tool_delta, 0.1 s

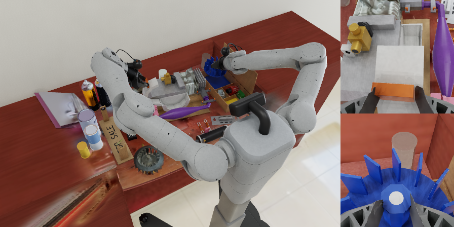R 259 1014 1231, -25 64 73, 95 0 32, 26. L -116 900 960, 55 75 36, 39 14 -91, 37. Camera 1178, 0 76 65, 100 0 0

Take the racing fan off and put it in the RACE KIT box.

R474513504490492508474 L500500500500500500492
